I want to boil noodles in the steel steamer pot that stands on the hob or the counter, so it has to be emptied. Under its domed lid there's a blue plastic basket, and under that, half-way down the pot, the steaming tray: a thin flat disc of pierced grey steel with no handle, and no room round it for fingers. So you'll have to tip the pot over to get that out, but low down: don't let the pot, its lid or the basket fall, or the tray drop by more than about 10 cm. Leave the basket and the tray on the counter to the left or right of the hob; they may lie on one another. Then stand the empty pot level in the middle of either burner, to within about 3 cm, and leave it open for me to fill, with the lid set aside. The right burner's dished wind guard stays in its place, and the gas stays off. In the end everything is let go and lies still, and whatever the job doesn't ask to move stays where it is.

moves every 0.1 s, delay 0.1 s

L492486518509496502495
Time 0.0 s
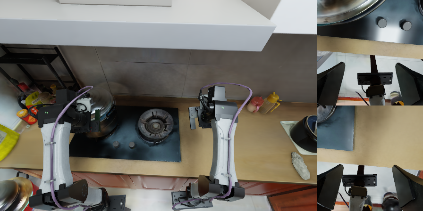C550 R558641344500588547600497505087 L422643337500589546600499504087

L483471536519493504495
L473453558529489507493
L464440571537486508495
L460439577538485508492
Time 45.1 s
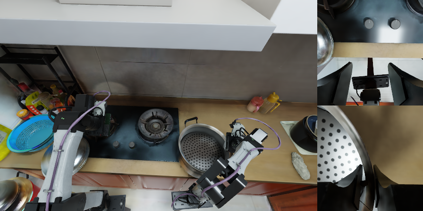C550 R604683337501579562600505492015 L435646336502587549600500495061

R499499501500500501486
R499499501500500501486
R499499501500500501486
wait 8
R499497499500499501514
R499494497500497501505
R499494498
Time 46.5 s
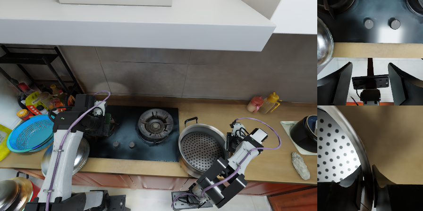C550 R604683337501579561600505492024 L435646336502587549600501495061

R499493498
R499493499501497500481
R499493499501497500481
R499493500501497500487
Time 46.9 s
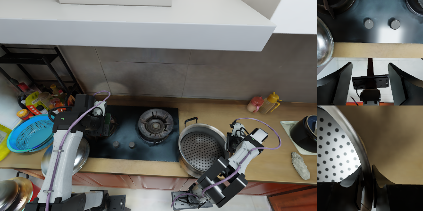C550 R604684337500579561600505493014 L435646336502587549600501495061

R499493500501497500487
R499493500501498499487
R500493501
R500493501
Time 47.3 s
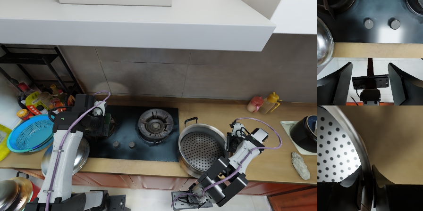C550 R604683337499580561600506494014 L435646336502587549600501495061

R500493501
R501494501
R501495501
R501496501
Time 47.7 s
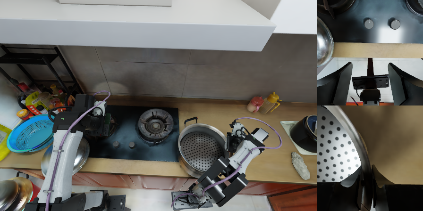C550 R603683336498580560600506495013 L435646336502587549600501495061

R500496501
R500496501
R501496501
R501496500
R501497501
R501497501
R501498501
R502498501
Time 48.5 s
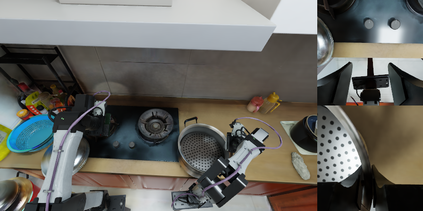C550 R603682336498580560600506495013 L435646336502587549600501495061

R501498501
R507486501501502493490
R513473501501503487490
R522454502501504478490
R532437505503504471490
R542422508504503464490
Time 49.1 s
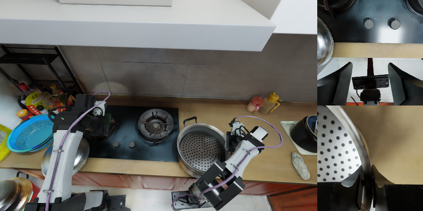C550 R603673335508581559600494495013 L435646336502587549600501495061

R549413510506503459490
R553414512507503457490
R552419511506503458490
R551423512506503458490
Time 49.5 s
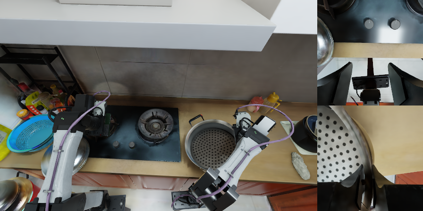C550 R612656336531574560594467493013 L435646336502587549600501495061

R554420513506504457490
R562412514508505453490
R571401515510506449490
R578393517513507446490
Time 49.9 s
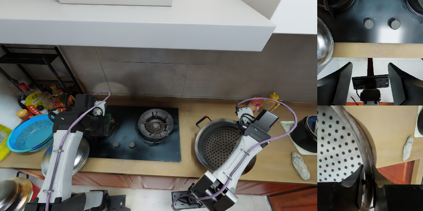C550 R620647335547569555584446496013 L435646336502587549600501495061

R581384520515507444490
R583379520518508443490
R583373517519509441490
R583369512519511440490
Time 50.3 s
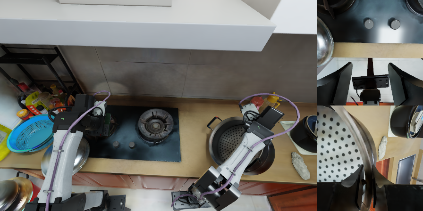C550 R636641339562558554569428497013 L435646336502587549600501495061

R583364507518512439490
R581361503517513438490
R579357500517513437490
R577357498517513437490
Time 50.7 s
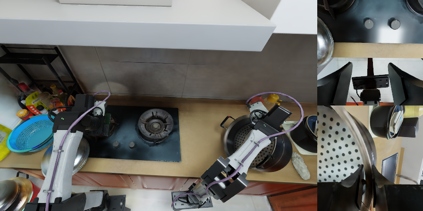C550 R650640341570550551559419497013 L435646336502587549600501495061

R577356497517514437490
R576356496517514437490
R576355496516514437490
R573352493517515436490
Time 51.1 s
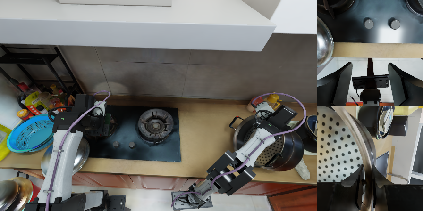C550 R661641343575545549552415498013 L435646336502587549600501495061

R569350491518515436490
R556369492516514441490
R545388494514513444490
R533404494512513446490
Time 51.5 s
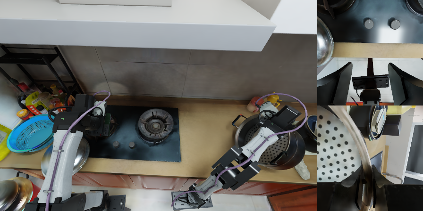C550 R669641345579539548546411498013 L435646336502587549600501495061

R523422495510513449490
R513438496507512451490
R503455498505511453490
R495474500503511455490
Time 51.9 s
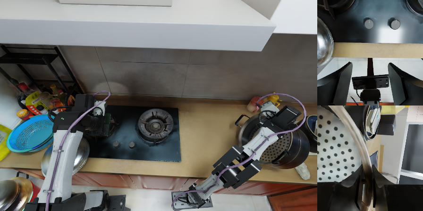C550 R672641345581535547541409498013 L435646336502587549600501495061

R487491502500510456490
R479500502498510456490
R469512502496509459490
R461511500496508462490
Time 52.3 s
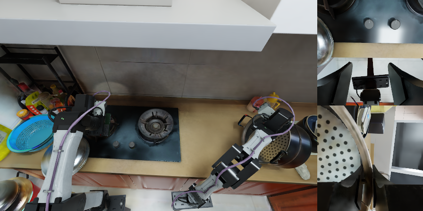C550 R667643348588515546517401500013 L435646336502587549600501495061

R463507497496508468490
R473500492498509474490
R476503492498509479490
R471501498498507481490
